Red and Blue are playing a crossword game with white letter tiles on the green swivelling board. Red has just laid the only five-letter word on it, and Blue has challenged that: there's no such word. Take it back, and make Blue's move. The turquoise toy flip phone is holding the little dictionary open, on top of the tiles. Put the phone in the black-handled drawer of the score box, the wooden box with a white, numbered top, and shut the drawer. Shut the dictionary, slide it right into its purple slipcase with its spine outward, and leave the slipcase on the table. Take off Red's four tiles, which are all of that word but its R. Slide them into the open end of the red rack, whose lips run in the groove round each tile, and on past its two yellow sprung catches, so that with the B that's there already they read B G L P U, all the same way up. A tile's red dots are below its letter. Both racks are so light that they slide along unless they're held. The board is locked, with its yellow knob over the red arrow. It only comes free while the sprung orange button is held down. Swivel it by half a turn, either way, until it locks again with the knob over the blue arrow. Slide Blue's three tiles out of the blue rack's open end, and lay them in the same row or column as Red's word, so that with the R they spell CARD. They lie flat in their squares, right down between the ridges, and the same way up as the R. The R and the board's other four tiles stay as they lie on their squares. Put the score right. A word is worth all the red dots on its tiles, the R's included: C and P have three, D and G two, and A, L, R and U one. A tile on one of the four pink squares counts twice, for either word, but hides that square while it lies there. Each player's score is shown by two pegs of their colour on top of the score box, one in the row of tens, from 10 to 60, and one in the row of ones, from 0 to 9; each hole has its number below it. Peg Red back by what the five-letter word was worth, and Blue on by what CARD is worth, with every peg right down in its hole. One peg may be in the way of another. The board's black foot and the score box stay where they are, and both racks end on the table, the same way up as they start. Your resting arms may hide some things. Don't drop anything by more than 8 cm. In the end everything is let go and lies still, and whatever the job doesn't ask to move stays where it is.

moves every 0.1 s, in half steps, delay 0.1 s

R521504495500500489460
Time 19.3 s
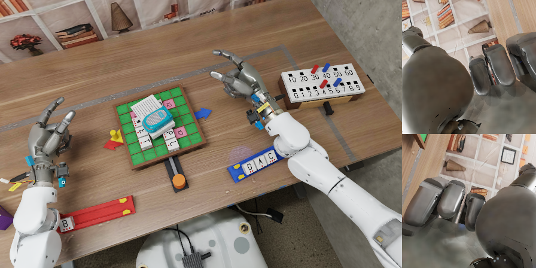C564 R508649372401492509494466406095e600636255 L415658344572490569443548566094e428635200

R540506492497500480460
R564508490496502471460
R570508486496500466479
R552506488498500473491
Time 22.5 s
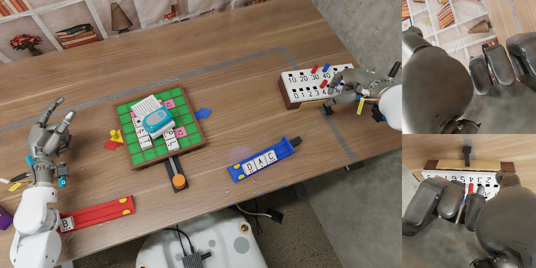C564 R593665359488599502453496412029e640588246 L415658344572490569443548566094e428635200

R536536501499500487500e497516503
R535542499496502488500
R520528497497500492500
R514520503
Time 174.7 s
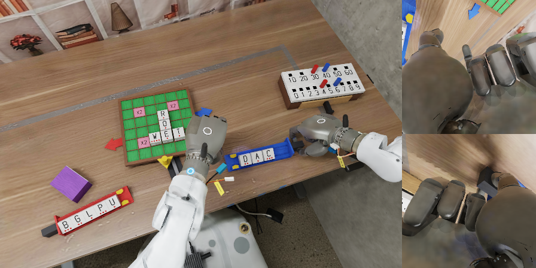C564 R574691333500600500522500402016e637607229 L513665328499592539494461592040e441641206

R498500493499506502500 L551516501508506501500
R497500492499508502500 L544530491506504500500
R499500491500512500500 L545538494511504500500
R499500491500510500500 L544542487506506500500
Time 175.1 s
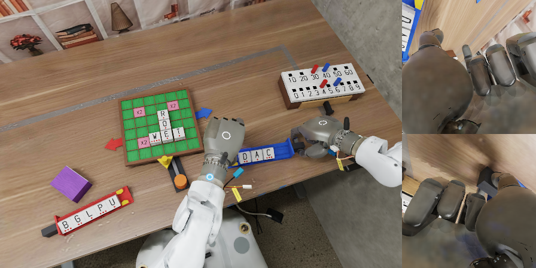C564 R574691332500600500515500401016e636608226 L523668330500588548498452588040e447642207

R497500490499510502500 L527542485
R497500492500512500500 L515536489
R497500492500510500500 L516538487
R496500494 L511524489
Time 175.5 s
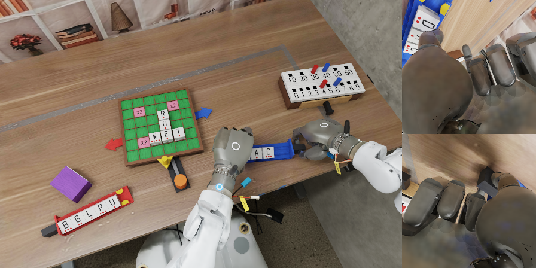C564 R574691331500600501507501400016e635609223 L529676327500587549500451587040e451643205

R496500494499504502500 L507518492
R498500495500506500500 L507518494503500499500
R498500495500506500500 L507520494
R498500495500506500500 L507520492e502500501
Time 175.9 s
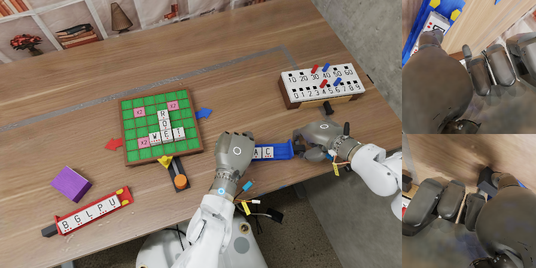C564 R574691331500600501504501400016e635610222 L529679327500587550500450587040e452644205

R498500495 L507516494
R498500495499504502500 L508514495
R498500495499504502500 L506514496
R497500497 L505508498
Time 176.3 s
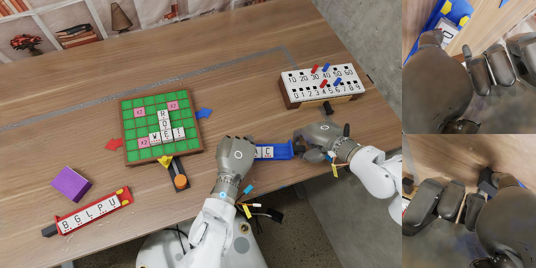C564 R574691330500600501500501400016e634611221 L530682326500586550500450586040e453644205

L503506497
L503502497
L501502496
L501502496
L503502497
hold
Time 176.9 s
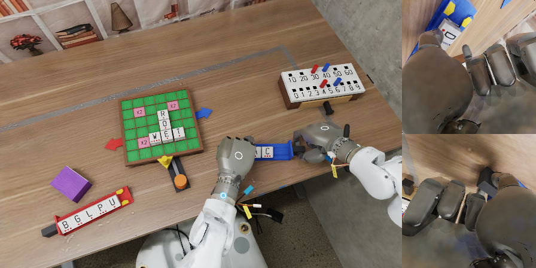C564 R574691330499600500500500400016e634611220 L531683326500587550500450587040e453644205

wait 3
L500510500
L502520501500496500500
L502526507
L504524512
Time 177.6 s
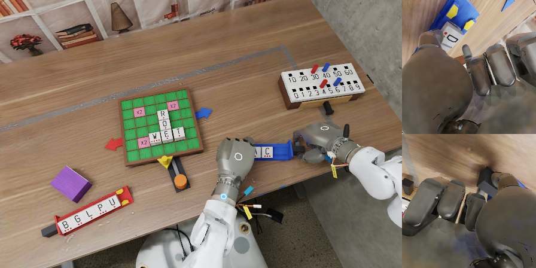C564 R574691330499600500500500400016e634611220 L531685326500587550499450587040e454644205

L500514511499500502481
L497504507501500503481
L498498506502500501492
L499498504
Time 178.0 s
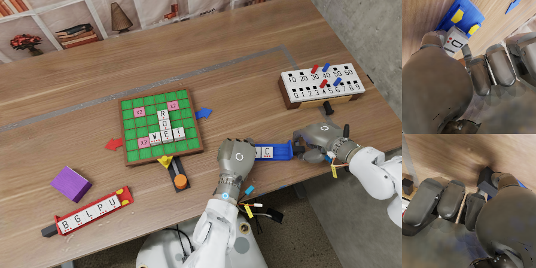C564 R574691330499600500500500400016e634611220 L532688327500587550499450587029e456644205

hold
hold
L480498503500500500506
L463498503
L450498502
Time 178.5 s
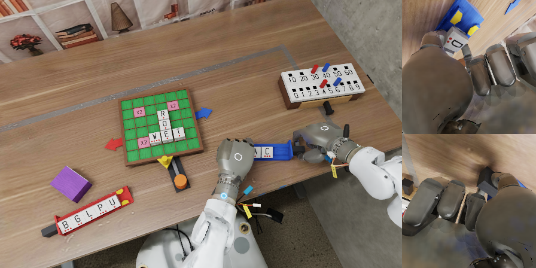C564 R574691330499600500500500400016e634611220 L530688327500587550499450587029e455644205

L450498502
L448498501
L448498501
L453494505
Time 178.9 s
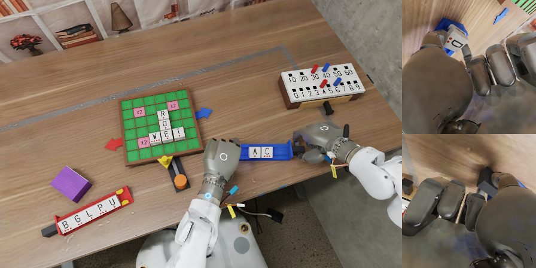C564 R574691330499600500500500400016e634611220 L521688327500587550499450587029e448643203

L457490507
L466456517497498501500
L473426524495498502500
L471396540487494499500
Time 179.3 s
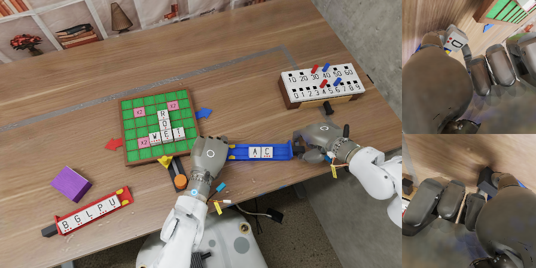C564 R574691330499600500500500400016e634611220 L513684328499588547498453588029e443642204

L460394549477490499500
L450416556477490499500
L447444559478490500500
L450474545480490503500
